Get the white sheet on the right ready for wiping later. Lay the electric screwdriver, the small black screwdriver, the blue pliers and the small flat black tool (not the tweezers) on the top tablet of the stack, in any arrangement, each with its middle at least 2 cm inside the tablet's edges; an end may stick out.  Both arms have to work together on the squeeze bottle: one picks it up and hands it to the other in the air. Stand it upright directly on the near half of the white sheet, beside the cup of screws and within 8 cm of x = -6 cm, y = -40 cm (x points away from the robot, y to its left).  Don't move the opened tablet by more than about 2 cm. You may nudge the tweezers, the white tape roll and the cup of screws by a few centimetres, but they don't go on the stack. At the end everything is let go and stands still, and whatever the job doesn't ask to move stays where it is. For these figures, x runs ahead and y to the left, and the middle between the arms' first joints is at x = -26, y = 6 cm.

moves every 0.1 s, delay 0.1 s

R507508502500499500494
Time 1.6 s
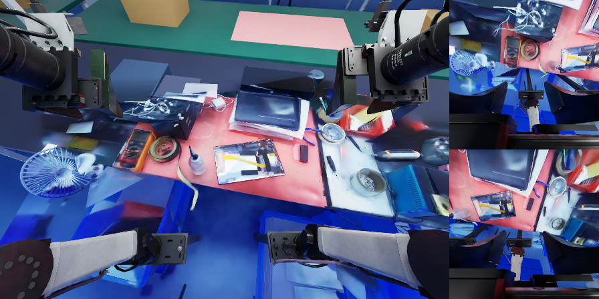C561 R568566313499590544600501502087 L431565310499589546600500502087

R515515505500498500494
R531532510499496500483
R544542515500494500486
R552550520501491499477
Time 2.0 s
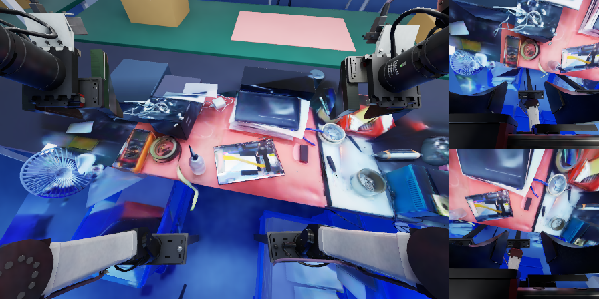C561 R576575313498592540600501501068 L431565310499589546600500502087

R554553526502488499485
R555556529503486499477
R556556530503486499485
R557555529503486499480
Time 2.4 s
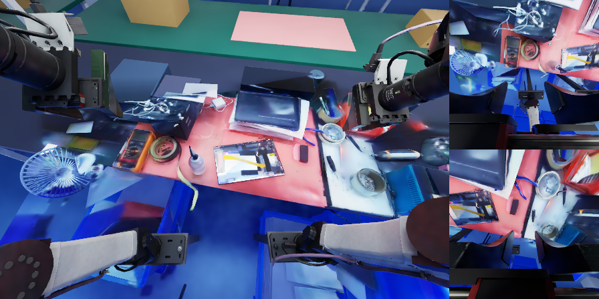C561 R595593319495593537600502506040 L431565310499589546600500502087

R557554529503486498489
R558553527503486499492
R560550527503487499500
R563544528504488498500
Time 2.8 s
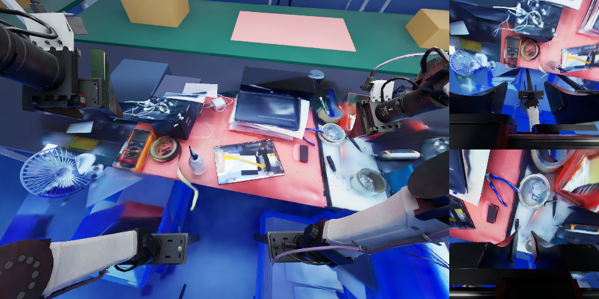C561 R613613325491594534599504515028 L431565310499589546600500502087

R564540529504488498500
R550530523504489498500
R537524518503490499500
R516512508502493500500
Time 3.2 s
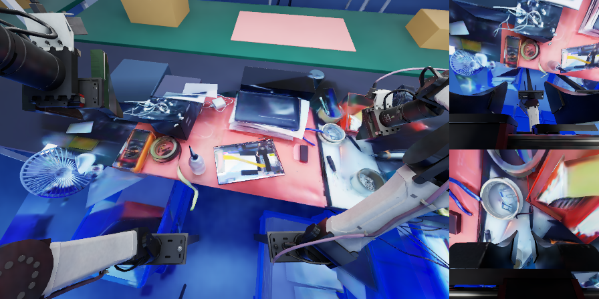C561 R631626333491593535598501522028 L431565310499589546600500502087

R506503506502495501500
R499500502501496502500
R499499501501497502500
R498501500500498503500
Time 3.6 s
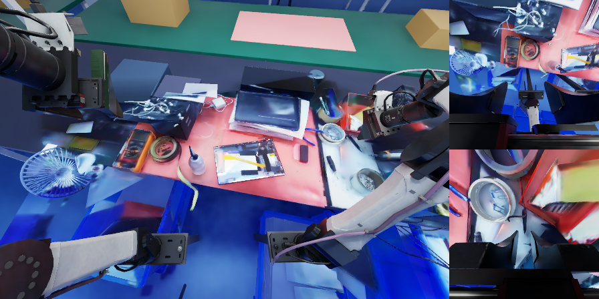C561 R633626334492593536597499525028 L431565310499589546600500502087

R498502500500498503500
R498502499500499503500
R497503497499499503500
R497503496
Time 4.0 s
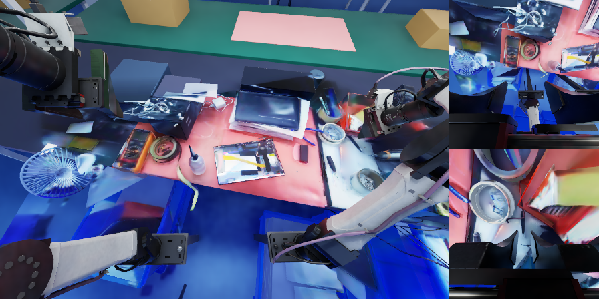C561 R634626335491592538596499527028 L431565310499589546600500502087

R497502497
R498501498
hold
hold
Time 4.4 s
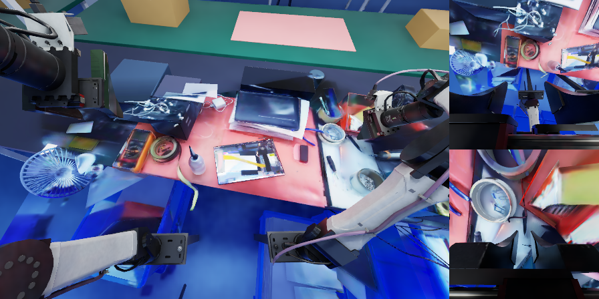C561 R633627335489592536596501527028 L431565310499589546600500502087

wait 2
R501502501
R501504501
R502507501
R503509502500501499500
R503511502
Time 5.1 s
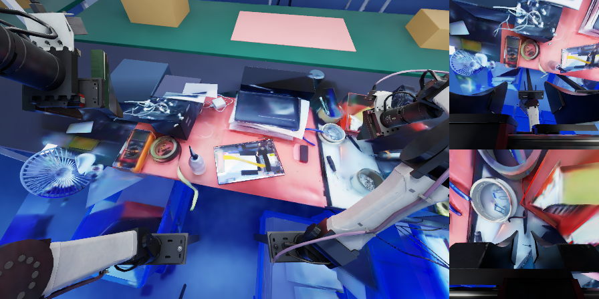C561 R633627334488593536596502527028 L431565310499589546600500502087

R502512502
R502514501
R502516501
R501518500
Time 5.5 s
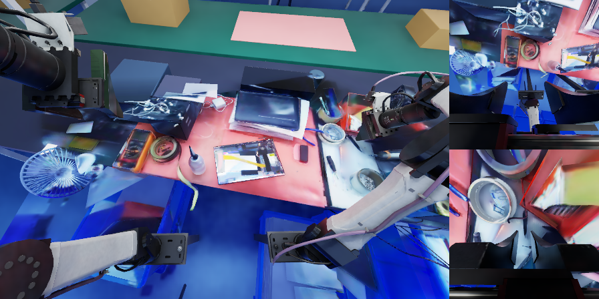C561 R633629334488593536596502527028 L431565310499589546600500502087

R502518501
R502518501
R502516501
R502516501
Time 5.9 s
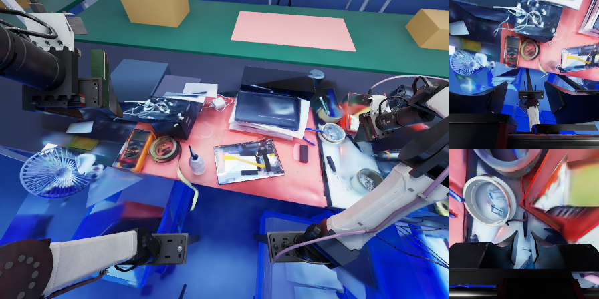C561 R633632334488593536596502527028 L431565310499589546600500502087

R501516501
R502516501
R502518501
R501518501
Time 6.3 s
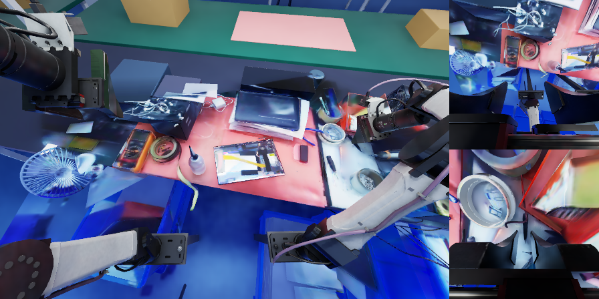C561 R633634335488593536596502527028 L431565310499589546600500502087

R501518500
R501518500
R502514501500501499471
R500500500500500500471
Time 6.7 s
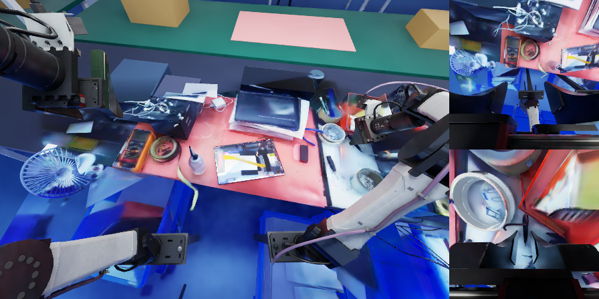C561 R633637335489593536596501527013 L431565310499589546600500502087

R500500500500500500487
R500500500500500500490
R500500500500500500490
R502499499500504500490
R503499498500507500490
R507497496500515500490
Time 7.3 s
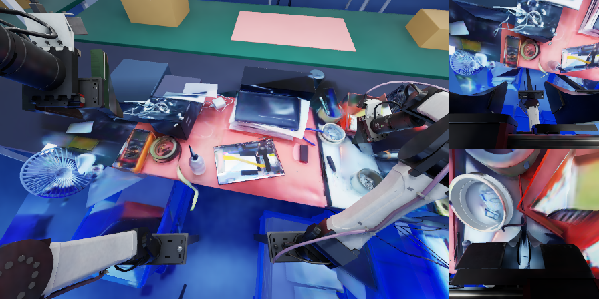C561 R634637335489592536596501526010 L431565310499589546600500502087

R510495494500522499490
R512488492499523499490
R512480491499522498490
R504467494499516497490
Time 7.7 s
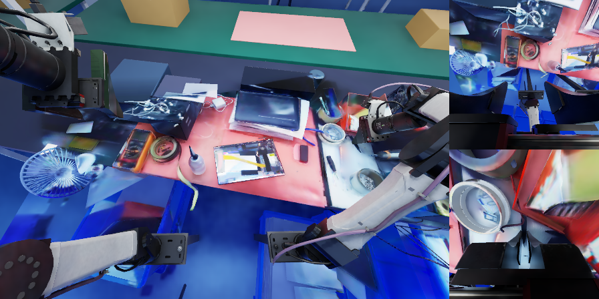C561 R634637334491592537599506511010 L431565310499589546600500502087

R497453498500512495490
R476438508502508494490
R458426516503506494490
R438422525504503494490
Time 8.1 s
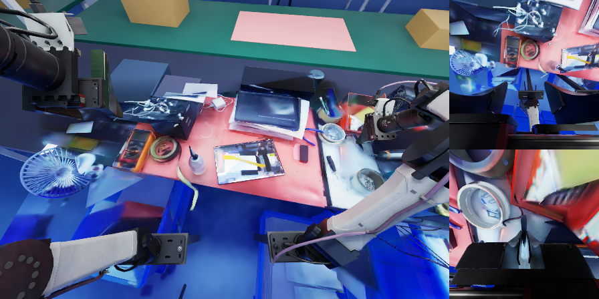C561 R631627334495593537600504502010 L431565310499589546600500502087

R427426526503503496490
R424439522502504497490
R427448518501506497490
R424463516501507497490
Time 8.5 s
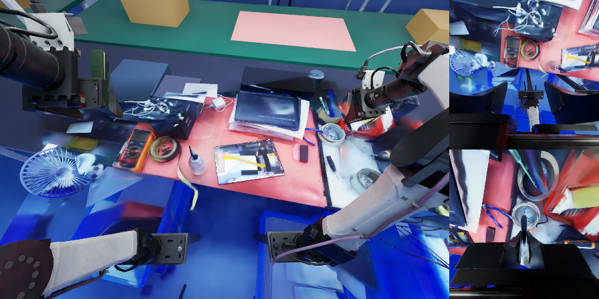C561 R606610344494592539600504507010 L431565310499589546600500502087

R421472516502508497490
R418479517503508497490
R417485515503509497490
R420487518505509496490
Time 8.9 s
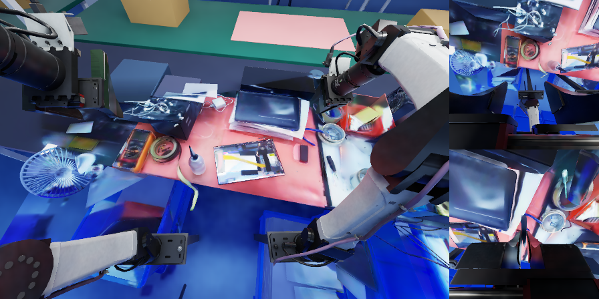C561 R577606350493593536600505508010 L431565310499589546600500502087

R422487520506510496490
R423487524507510496490
R423486529509510497490
R423490531508510497490
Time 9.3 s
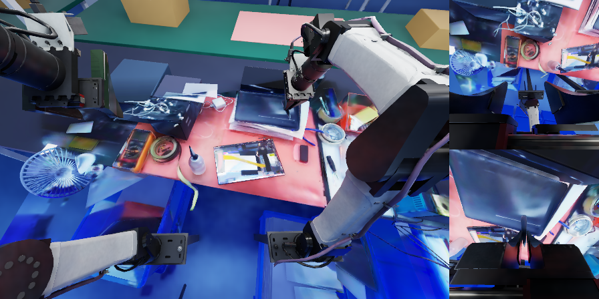C561 R548603355494592539600504508010 L431565310499589546600500502087

R422497527505510497490
R437507522503510497490
R451512518502510497490
R478522513501510497490
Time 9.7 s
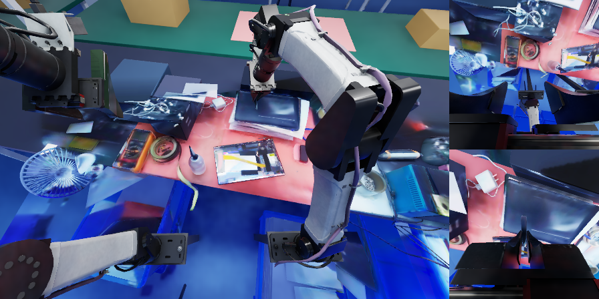C561 R522604362493591541600504508010 L431565310499589546600500502087

R495526514502509496490
R504525512503507496490
R504523513505506497490
R503519513506505498490
